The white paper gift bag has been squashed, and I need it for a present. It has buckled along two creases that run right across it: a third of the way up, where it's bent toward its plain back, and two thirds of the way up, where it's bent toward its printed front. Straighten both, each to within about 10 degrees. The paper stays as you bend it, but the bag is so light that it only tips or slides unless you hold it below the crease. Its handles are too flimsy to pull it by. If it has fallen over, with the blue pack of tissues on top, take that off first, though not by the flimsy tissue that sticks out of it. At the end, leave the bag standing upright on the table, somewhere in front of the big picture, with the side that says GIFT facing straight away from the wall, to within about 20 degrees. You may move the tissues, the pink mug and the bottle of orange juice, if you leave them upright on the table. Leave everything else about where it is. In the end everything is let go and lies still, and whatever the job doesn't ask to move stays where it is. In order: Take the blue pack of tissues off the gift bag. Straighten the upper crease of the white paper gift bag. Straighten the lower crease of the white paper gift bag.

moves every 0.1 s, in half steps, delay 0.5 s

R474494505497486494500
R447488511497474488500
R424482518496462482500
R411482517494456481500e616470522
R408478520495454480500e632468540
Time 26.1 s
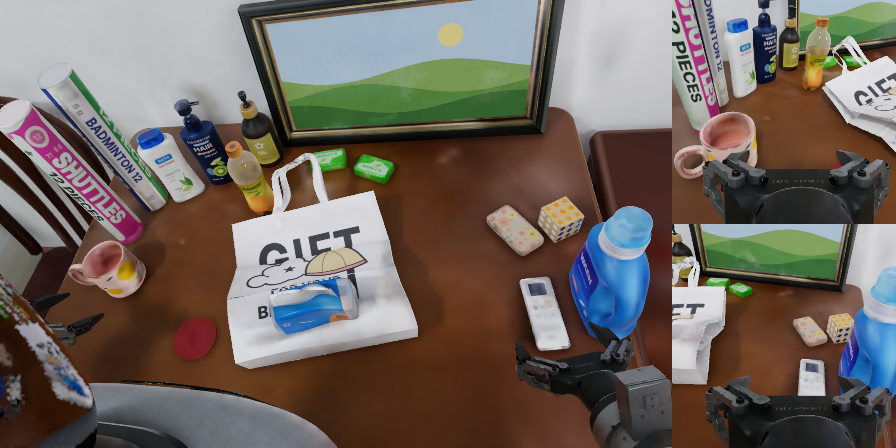C554 R542681320487557581599500516102e520640177 L348683348543557570587495450102e355651215

R408480518495454480500
R410480520495454478500
R410478520495454478500
R410476520495454480500
R410478520495454480500e697326689
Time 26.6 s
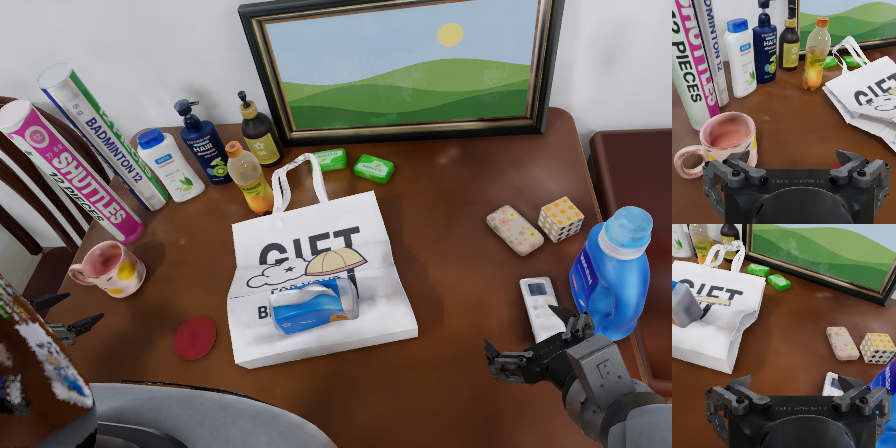C554 R527678324474562574590489542102e538636181 L348683348543557570587495450102e355651215

R415488513493452475500e670252743
R420488508497450476500
R467496508495472478500e533446615
R452488516500464484500e519480621
R459488513498470486500e517460615
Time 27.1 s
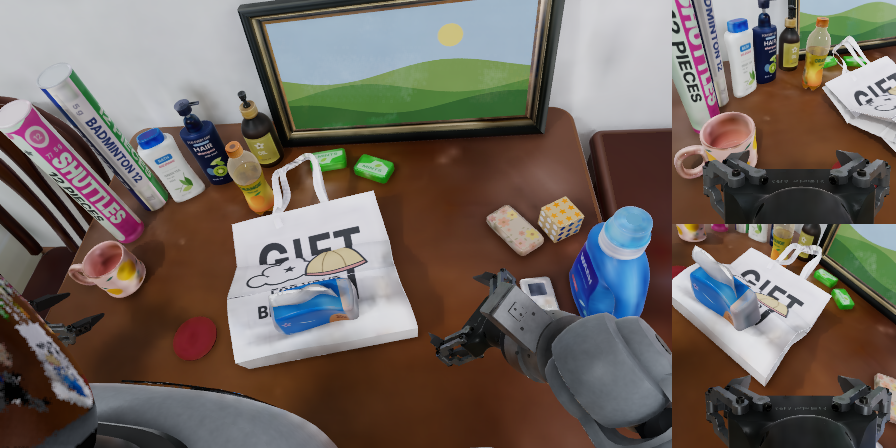C554 R505673329459571558566479572102e572625205 L348683348543557570587495450102e355651215

R473492513495480480500e516428613
R450488518494468472500e503352697
R428484523491454465500e478302753
R417482527492440455500e447270795
R421488530492430440500e411236816
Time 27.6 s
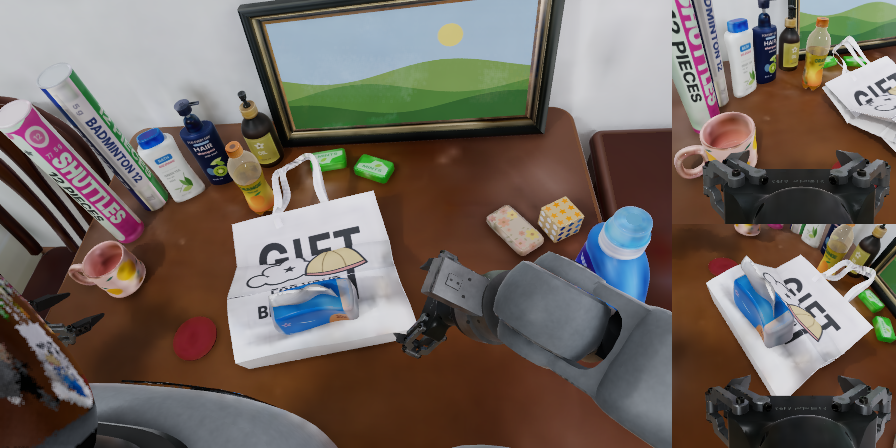C554 R490671330452575545544476587102e591604236 L348683348543557570587495450102e355651215

R434494537495424428500e371206815
R459500543498428424500e344198776
R479500553503436425500e324212720
R509500555507462443500e361286629
R518494546509488473500e430400539
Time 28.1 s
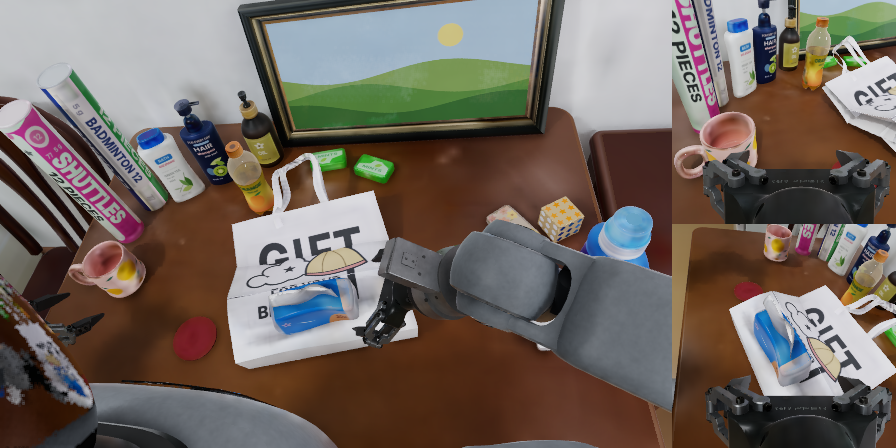C554 R472666331442574535529479593102e589599259 L348683348543557570587495450102e355651215

R511502509
hold
hold
hold
hold
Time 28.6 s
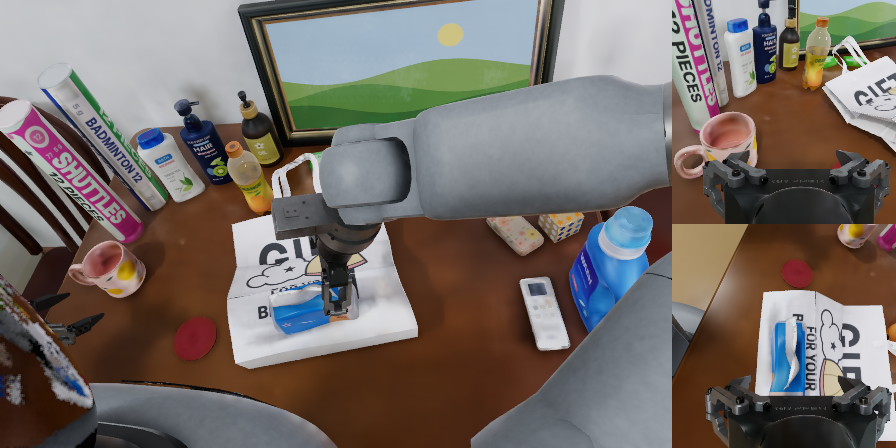C554 R460664337461591513482479596102e568562302 L348683348543557570587495450102e355651215

R492522503
R483544506502498498500
R476560501e455504546
R476562501e451498546
R478562503
R478562503499498496500
R476560501e449512543
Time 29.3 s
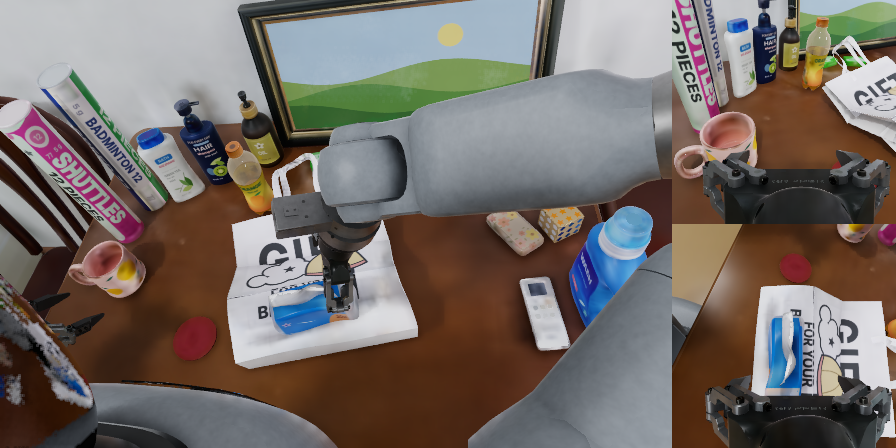C554 R460667338462592514482478596102e565561303 L348683348543557570587495450102e355651215

R478558503e445504539
R490536501500500498460
R498516498500500498460
R500504498500500500460
R500502498500500500460
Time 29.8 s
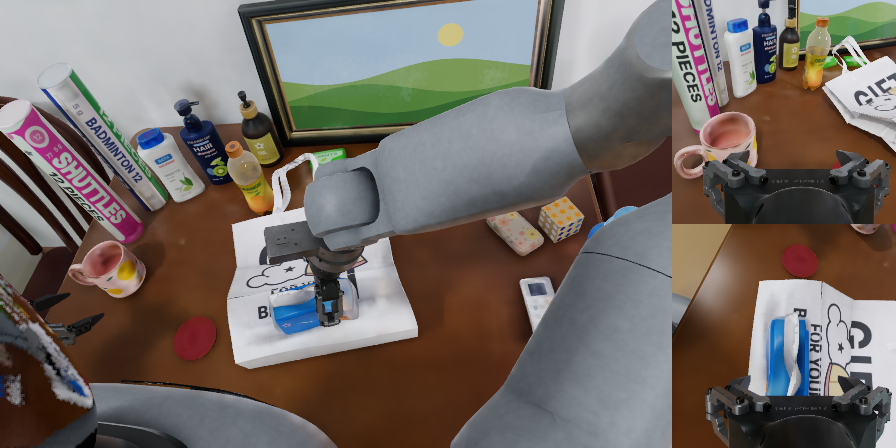C554 R453681339463592514480478595102e556564314 L348683348543557570587495450102e355651215

R500502498500500500460
R500502498498500500460
R500502498498500500460
R500502498500500500460
R500500498500500500460
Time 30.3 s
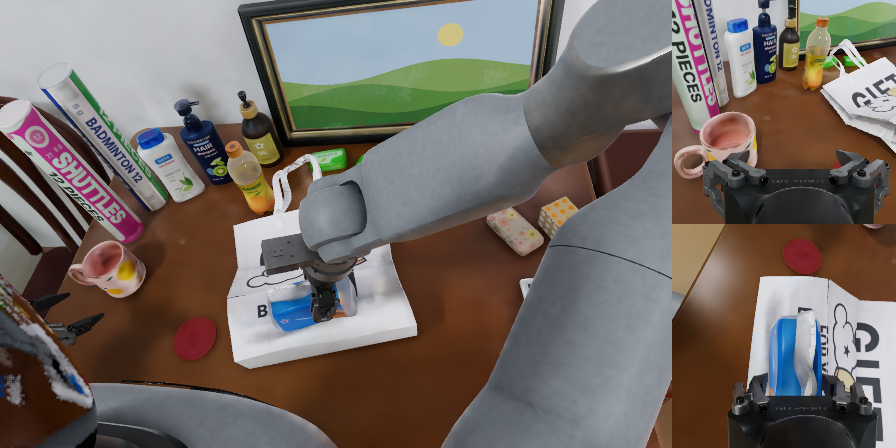C554 R451687340464592514479477595063e550564318 L348683348543557570587495450102e355651215

R500474498
R500448498
R497432506e493434473
R497432506e486426472
R501460506
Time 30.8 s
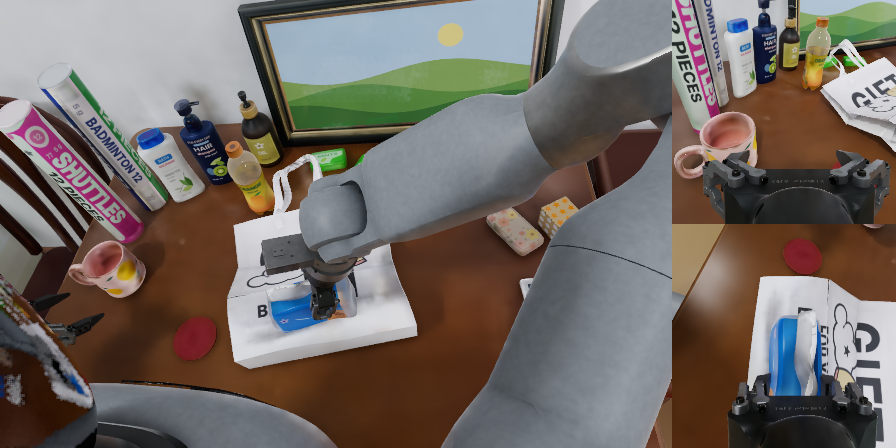C554 R451687340464592514480478595055e550563318 L348683348543557570587495450102e355651215

R501486504
hold
hold
hold
hold
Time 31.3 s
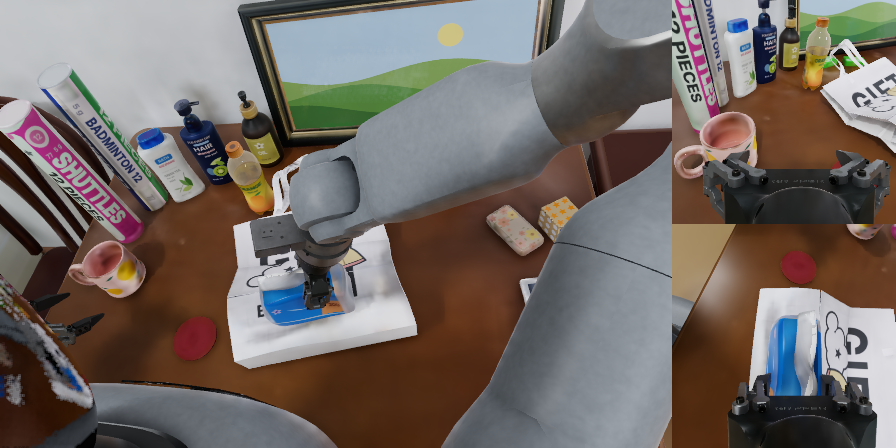C554 R451676340464592513480478596055e549554314 L348683348543557570587495450102e355651215

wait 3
R527494487 L513506510495500495464
R553490475498498498490 L527512519490500487464
R552492477e521464461 L527508519493500489473
R550492482e517462458 L522510517493500489491e473486509
R563492476498500498490 L527512521492500487500e465484512
R571492471 L529518519488500487500
R569498473498500498490 L531518520488500485500
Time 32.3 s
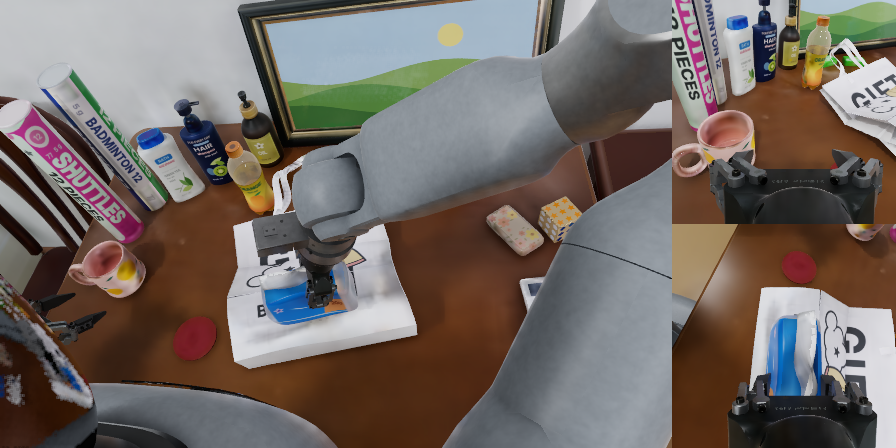C554 R454674338464592513479478595055e551551311 L350683349545557569587492451084e354651216

R569504469 L534512526490500485500
R569508469498500498490 L533516524488500485500e456476520
R567512469496502499490 L533514524488500485500e429444515
R567514471 L529522519486500488500
R567516471498500498490 L530526516486500486500
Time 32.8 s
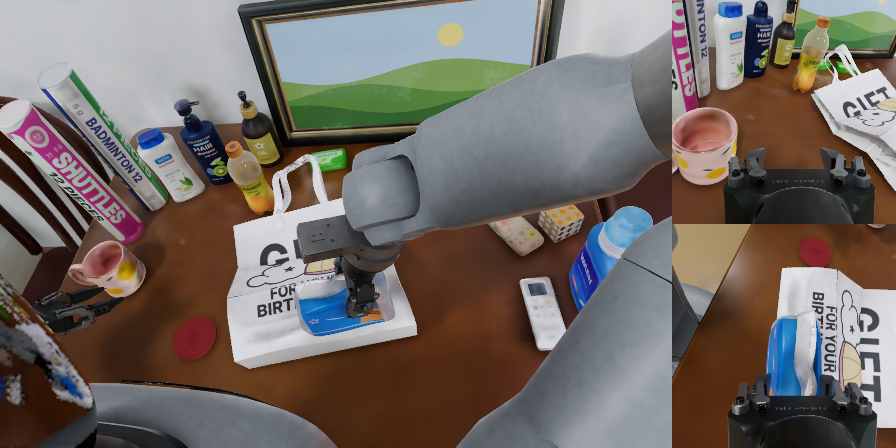C554 R469672332465593511478480595055e560545298 L357686354551557564585478452066e348650220

R565520470 L531522518486500486500
R563526472496500499490e542528448 L531522518486500486500e454464536
R563528470e542532448 L531522518488502487500
R559530474 L529524519488500487500
R561532474498502498490 L531518524488500485500e469480544
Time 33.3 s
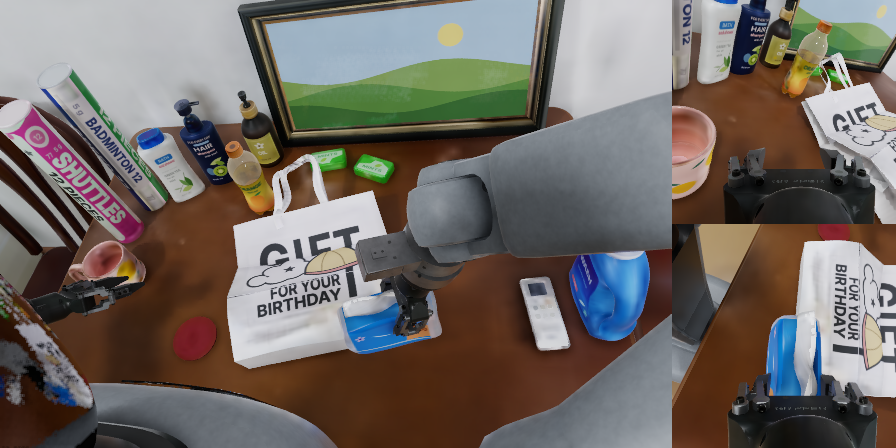C554 R486675324467594509477483596055e570546285 L366689360559555559581462455066e337644227

R561534470 L531518522488500485500e468478548
R559536474496502499490e529532456 L529518523488500485500
R558540477e527534458 L529520523488500485500
R556542479 L529516524488500485500e482490549
R556546479498500500490 L534520528486500484500e479486559
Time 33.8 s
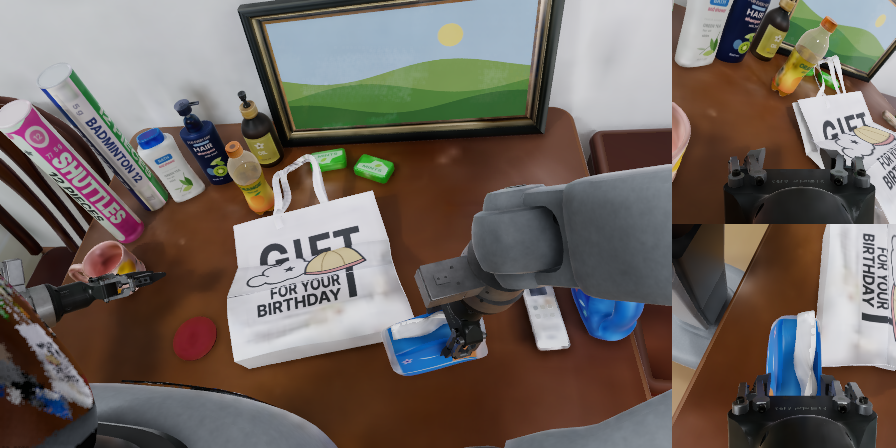C554 R502682317468594506475485596055e579551272 L375693365566553553575447460066e328638236

R554548479 L538524531484500482500
R535534488e516530480 L525518521489498489500
R519530490498502498490e515536488 L525518523488498487500e494494545
R512530497 L536518528488500483500e493494559
R508524497 L523520521491500489500
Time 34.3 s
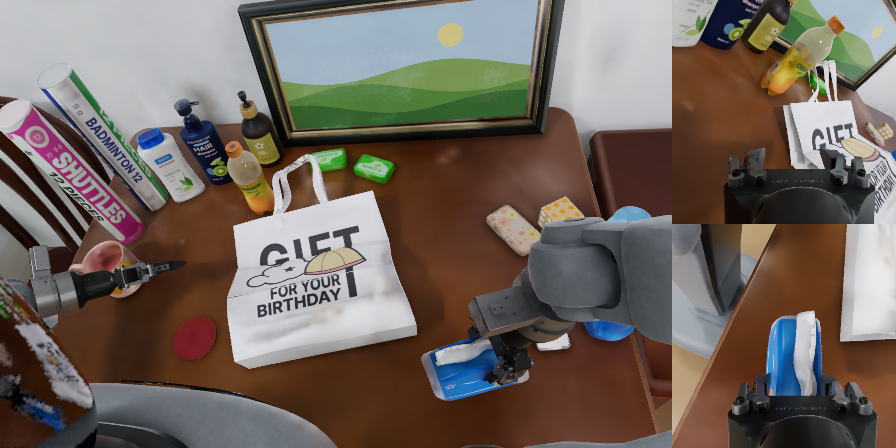C554 R517691311469595504474487596055e584557262 L384696371574548548566433466066e323636248

R504522499 L520516518491500491500
R502524502e508528501 L523512519491500489500e503502538
R502524500e508528501 L524510517493500489500e501498538
R500516500 L512512513493500493500
R502514500 L511508511495500495500
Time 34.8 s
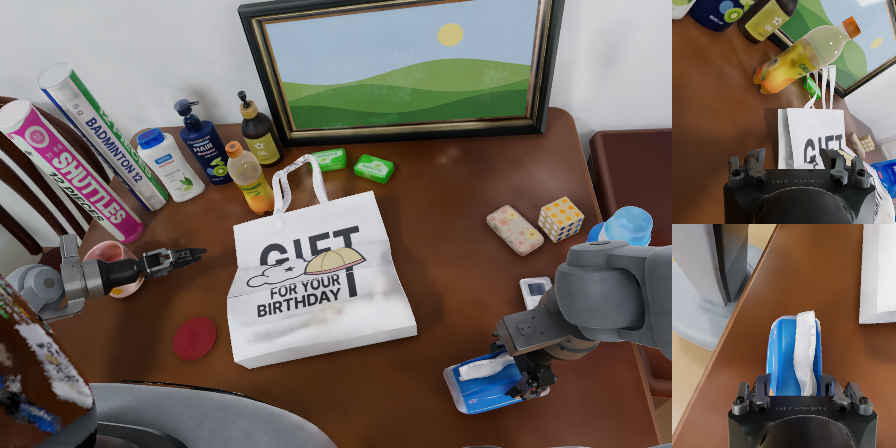C554 R523699308469595503474489596055e587563260 L393700378580542543556421474066e321635261

R502516502 L511506511495498495500e497490525
R502516500 L511506507495500495500e491482527
R502512500 L505508505496500497500
R502510500 L507506507
R502510502 L509506507498500496500e497488523
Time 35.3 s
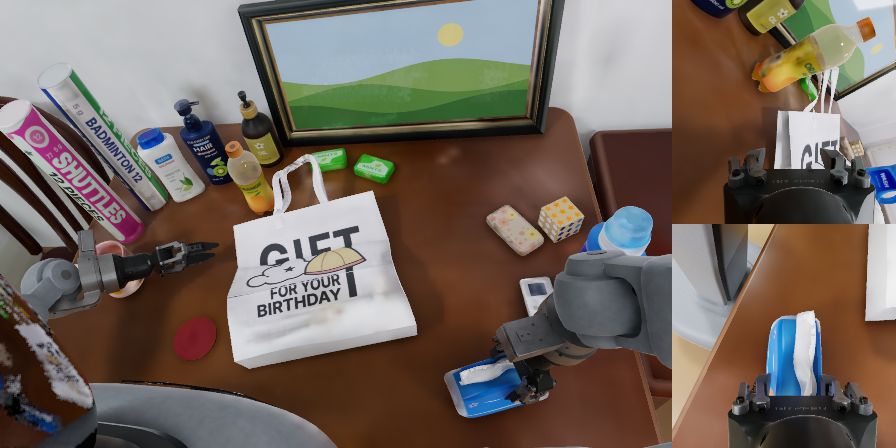C554 R523704308469595503474489596055e588567261 L398702382583539541549416479066e322636269

R502512502 L509504507498500496500e493480527
R504510501 L501504504
R504508499 L500504500
R504506499
R504504499
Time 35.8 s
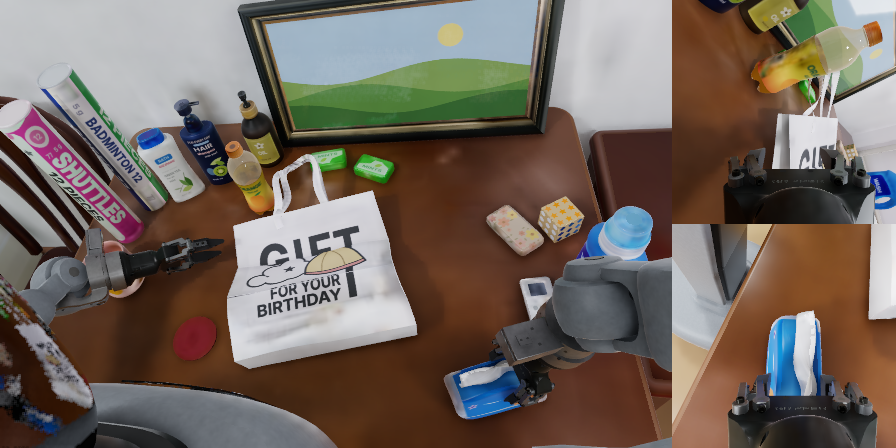C554 R523706308469595503474488596055e588568263 L401703383584536540545413482066e322635273

R504504499
R504504499
R502504500
R502502498
Re503506494
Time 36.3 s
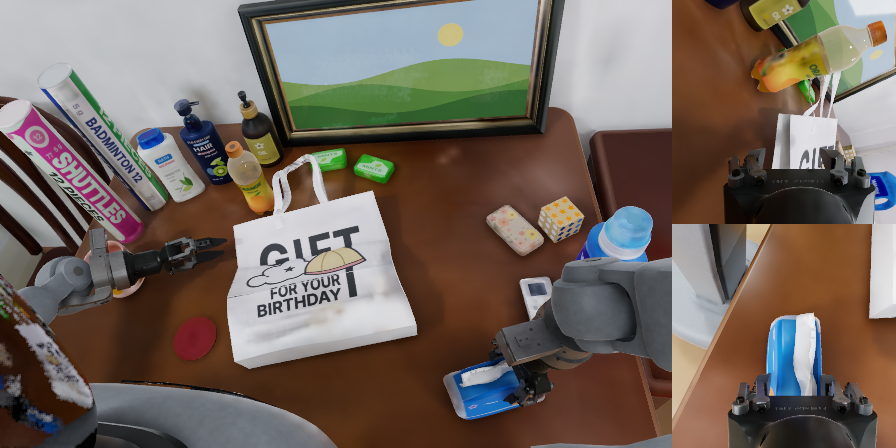C554 R523708308469595503474488596055e588569264 L401704384585535540545412483066e321633276

hold
hold
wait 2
R502502498498502500524 L519508510498500500500
R502502498498502500524 L537516520496500501500
R504500498498500500540 L549520522496500501500
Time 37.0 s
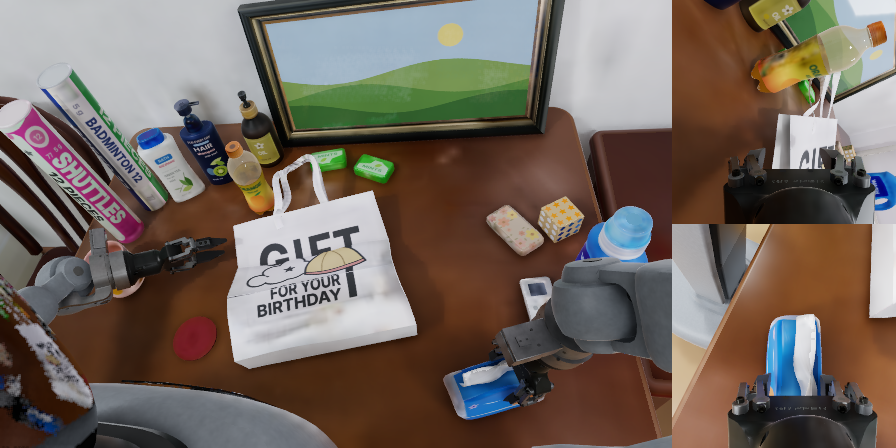C554 R523708308469595503474488596055e589569263 L401704384585535540545412483066e322634276

R500494500500500500531 L545524522496500502500e515508536
R510466501500500500521 L545522522494500503500e511500543
R516440500500500500508 L543522521495500505500
R519426506 L528512513498500500480
R517424504e500484419 L512504500500502498480
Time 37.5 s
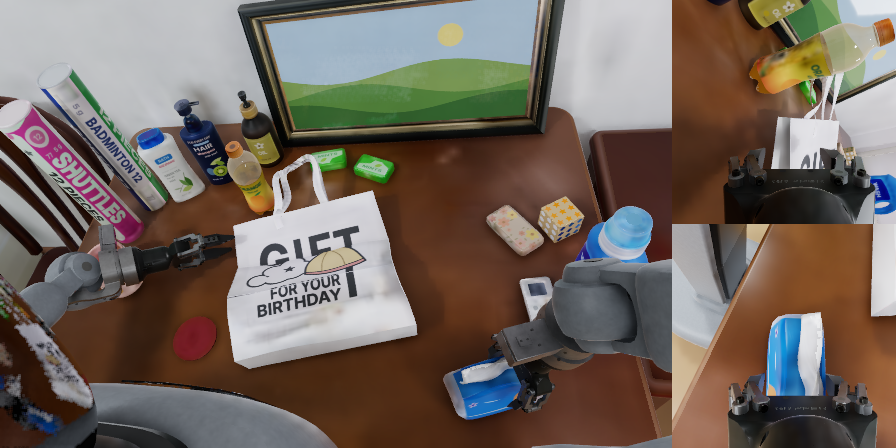C554 R524708308469595503474489596076e589569262 L406706387585536539545412484066e324636278

R515436504e494478440 L496504501500500502485e488474520
R513438506 L506482501500504500484e485464524
R518434502 L514464496500508498486
R514456502 L522442499501510494476
R506484501e485464506 L524434499503510492482
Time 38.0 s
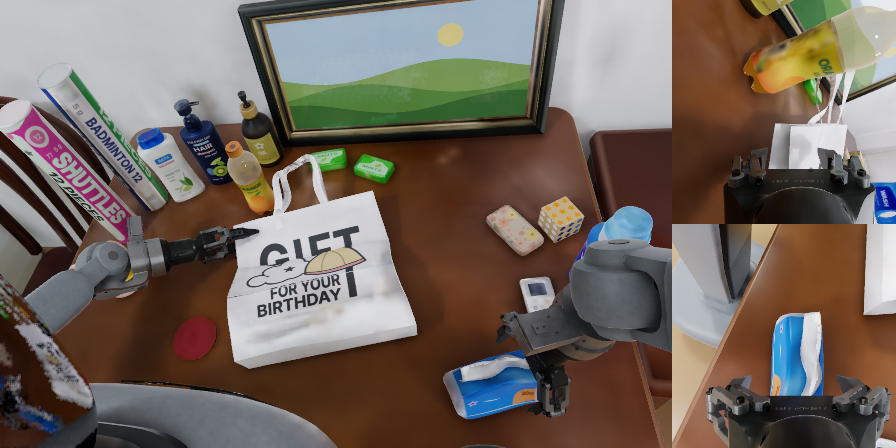C554 R528697307470595502474490596101e589565253 L415710391584538538546412487056e327639285

R498498496e490474513 L525428503505510491475e489466524
R499500494 L523436503503510494483e489462526
R498500496 L518452500501508496489
L516466496499508496487
L514472496502506498488
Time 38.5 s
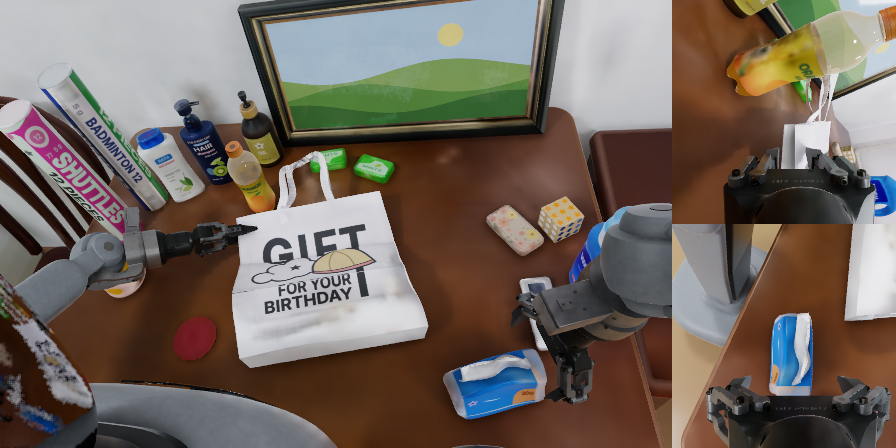C554 R531684308470595503475488596101e586556244 L417702391587536534543411485028e325633289

Re493486511 L510476501502504498489e494474517
Re491484511 L508480499e492468519
L506484499500504500490
L508486497
L506488499
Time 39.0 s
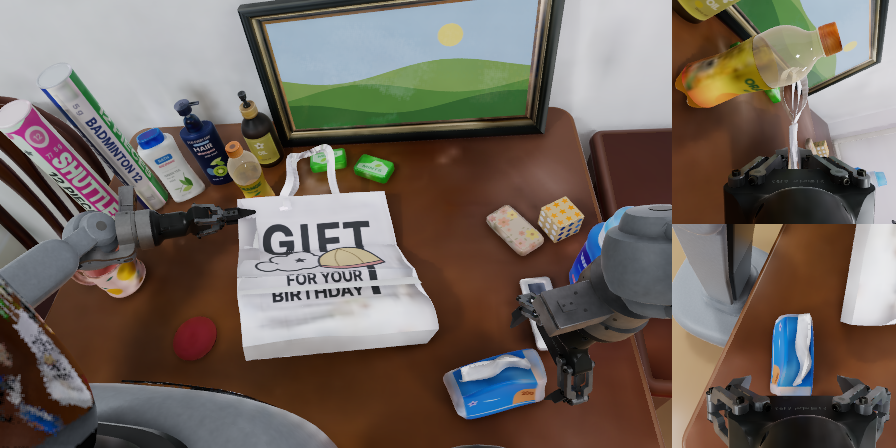C554 R531684307470595503475489596101e584554245 L422689392591531529537409480012e324628293

L506490497e495480511
L504486499e496474513
L504486498
L504490498
Re495490507 L502494498
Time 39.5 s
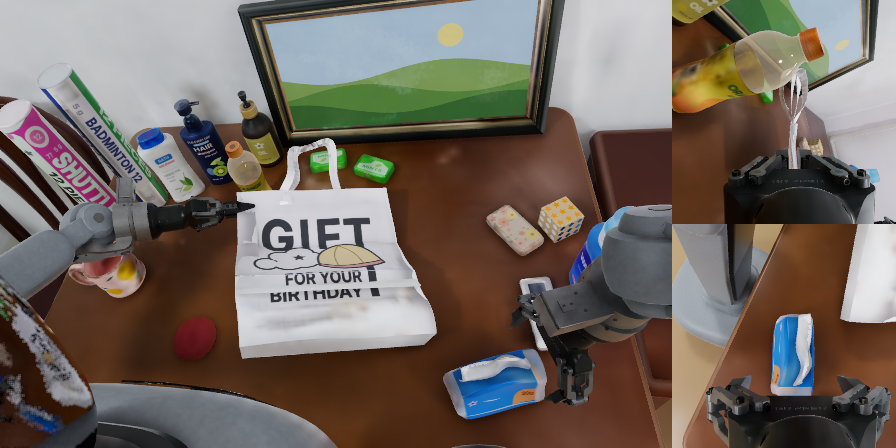C554 R531684307470595503475489596101e584552246 L423685392591530527536409479011e323624295

Re495490507 L502496498e499492506
L504498498e501492506
L504498498
hold
hold
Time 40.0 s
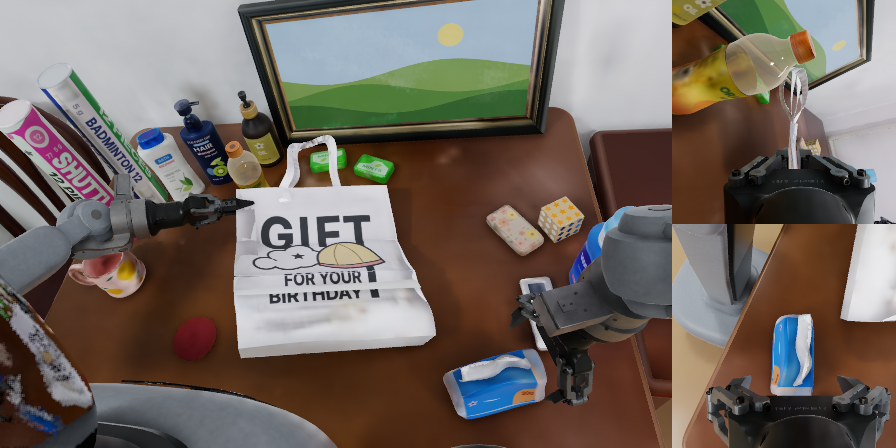C554 R531684307469595503475489596101e583552246 L423682392591530527536409479011e322620297

hold
hold
hold
hold
hold
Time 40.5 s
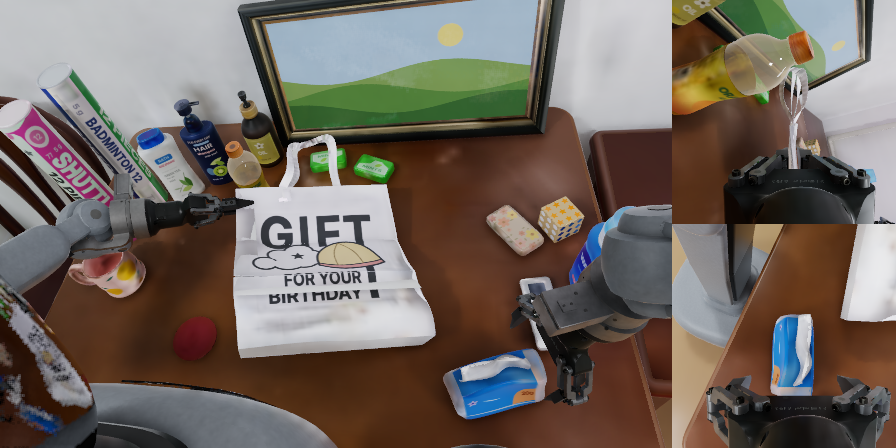C554 R531684307470595503475489596101e583551247 L423682392592530527536409479011e322619297

hold
R494490519499502504483 L504474501512504498490
R491480537497506506483 L508446503522506499490
R495476553497508508487 L513428504528508498490
R495476553495508509500 L515420504532510496490
R499486538497504504500e513530508 L512446500522506497490
R497484543497506504500e514530512 L510448503522506497490
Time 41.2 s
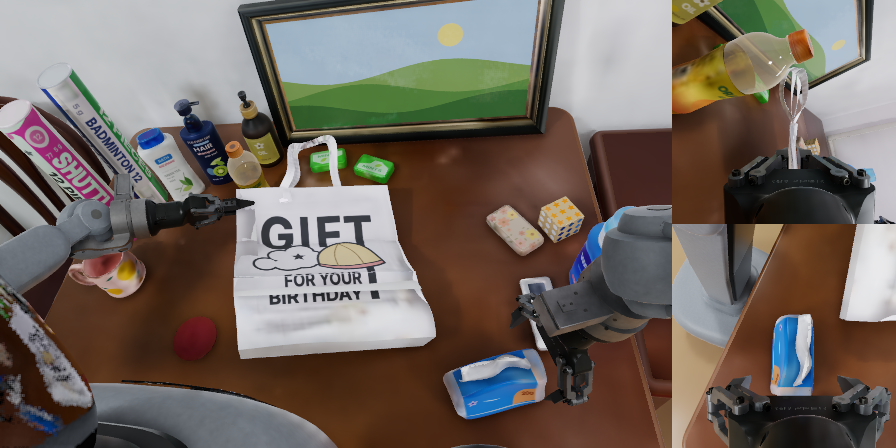C554 R531684307469595502475489596099e583551248 L424681392592529527536409477011e321619297

R489476554497508510500 L514436500530510496490
R493476569497510510500 L517426504536510495490e499486506
R493482569493510509500 L517434504536510495490e501488508
R493488569493510509500 L518446500534512496490
R495490569493508511500e491508560 L516452500534510496490
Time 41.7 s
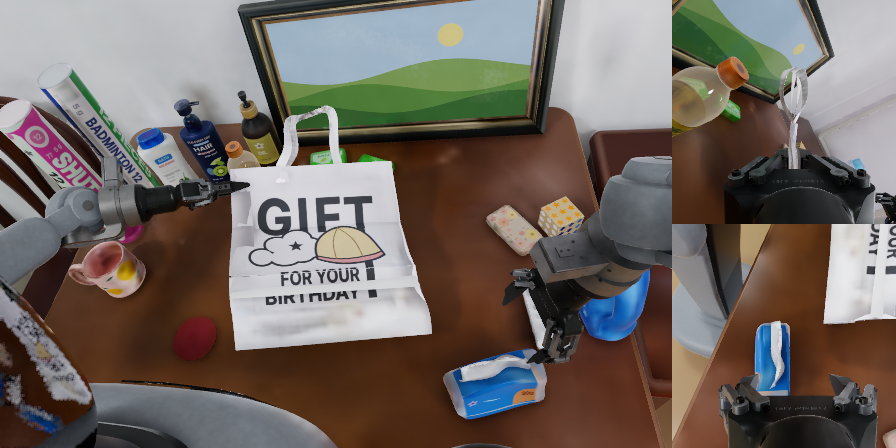C554 R528679317463593500480492598085e585555253 L427667392594522526532416456011e320615296

R494494567493510511500 L515456504533510494490
R493498571493510511500 L515456504533510494490
R491502570493510509500 L515462506533510494490
R493506571493510509500 L513466506533510494490
R493510569493510511500e489532558 L515472506533508494490
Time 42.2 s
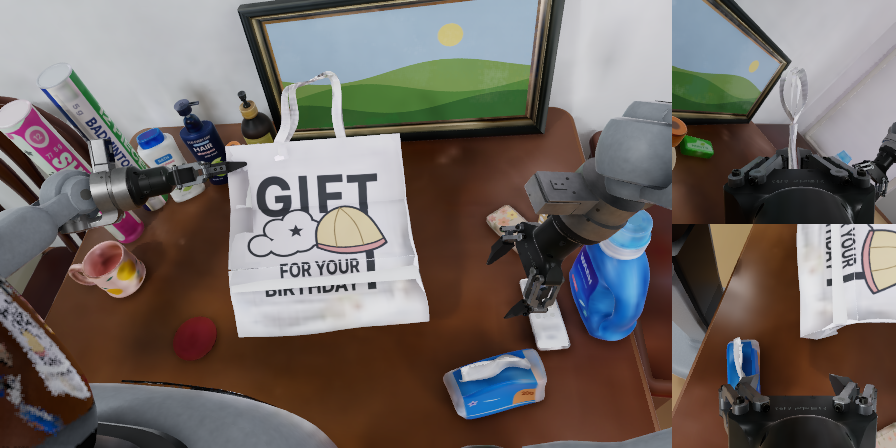C554 R524673333453588499489496599085e583556265 L431652392597512522524433430011e320614298

R495514569493510511500e491540556 L513476506533508494490
R493516569493510511500 L513480504533510492490e525534521
R493518569495510509500 L513484508533510492490e529538523
R492526567495510509500 L513494508533508492490
R493528559493508509500 L511498507531508492490
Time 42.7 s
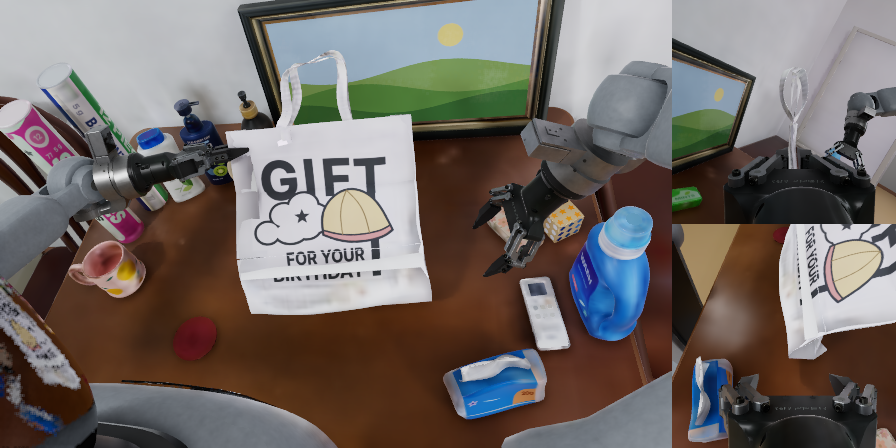C554 R520673349443582497498502600085e579559281 L435643392599501514513456411011e324617302

R499522538495506505500 L505498507517504494490
R502518532499506504500e495534521 L503498510515502494490
R498516533499506504500e496536519 L505502505520504495490
R498516531497504504500 L507504505520506495490
R499510522 L503500508514502496490
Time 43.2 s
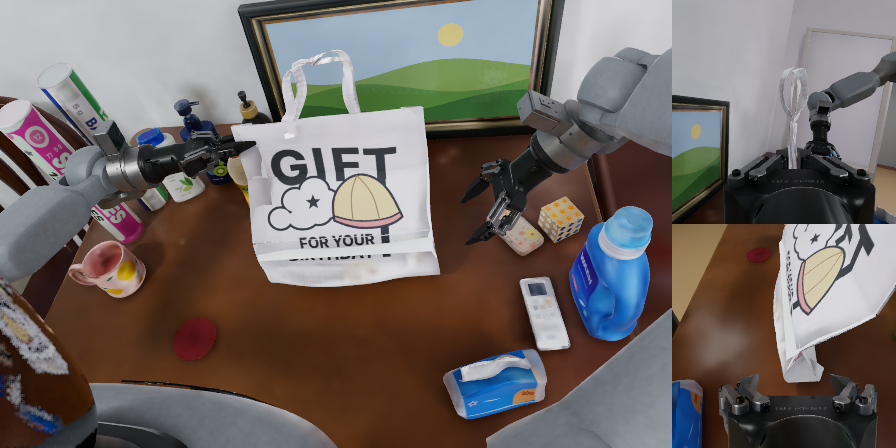C554 R516677365435576498506508600085e575568295 L440639392600492502501485401011e330624308

R501508520498504502500 L501500510510500497490
R500506516 L501502506508502497490
R502508514498502502500 L502502504508502497490
R500506512 L501500506506500499490
R502506512 L501498504506500499490
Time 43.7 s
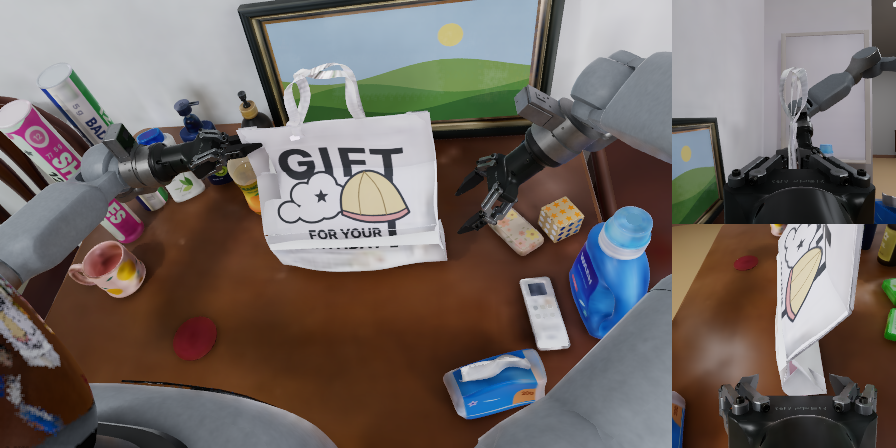C554 R515681373432573498509511599085e573575301 L442640392599488496496500400011e335628312

R500504512498502502500 L501498504506500497490
R502504512 L501500504506500497490
R503506510 L501500504506500497490
R501502506
Le499492506
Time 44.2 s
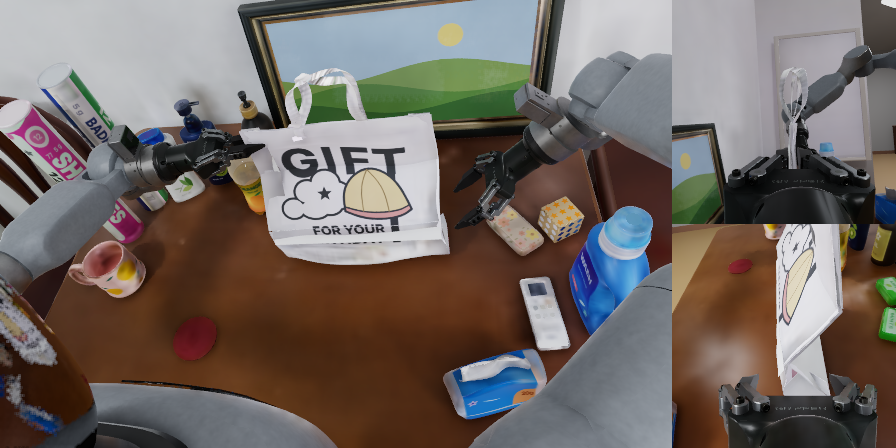C554 R514683376430572498510512599085e571578304 L443641392599486493494507400011e338629314

L499498504e499490504
L499500504
hold
hold
hold
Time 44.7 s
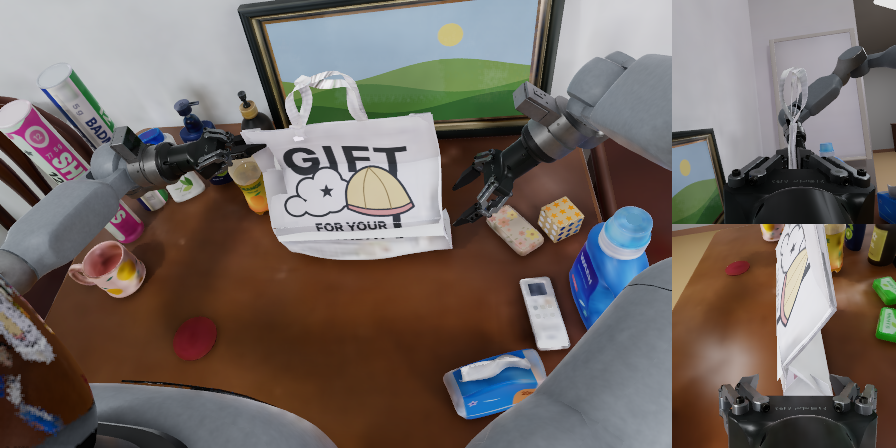C554 R514684378429571498511513599085e570580306 L443641392599485492493510401011e339630314

hold
hold
hold
hold
hold
hold
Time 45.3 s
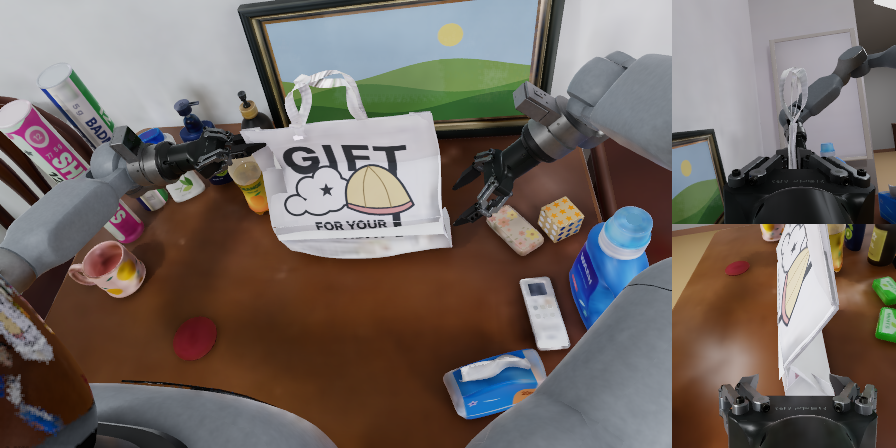C554 R514684378429571499511513599085e569580306 L443641393599485492494511401011e339629315

R487514510 L499506506496500501490
R474530521 L500512514494500501490
R466540518 L502516516494500501490
R467540512 L504516518492500501490
R467538506500498500500 L502518518492500501490
R466536504 L502516518494502501490
R466536500 L499512510
R467536498 L499504506
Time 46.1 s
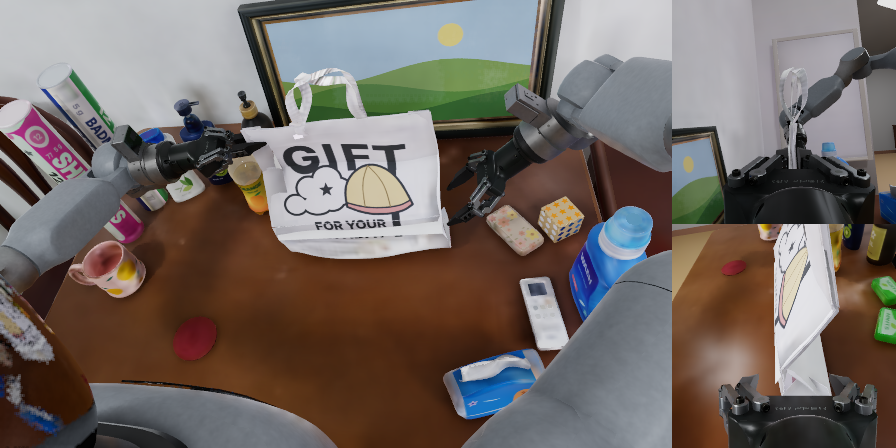C554 R511687381430571499511513599085e567583309 L443642395599485493494508401011e340630316

R479522495500500500479e500520502
R489508493500498500479e505512495
R499500492500500502464 Le494490503
R500502488500500500475 Le494488503
R502504484500500500460
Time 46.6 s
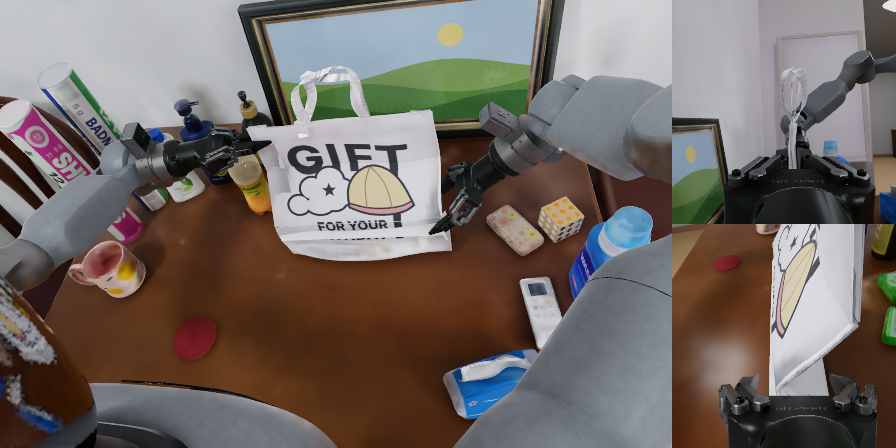C554 R503696383430571498511513599085e563588314 L443646398599485493493504400011e344631319

R500500484500500500460
R503500492500500500462 L499492492494498499490
R503504490498498498470 L500492484488498502490
R503506490498498498472 L499492480486500502490
R503506492498500498473 L499492480488502502490
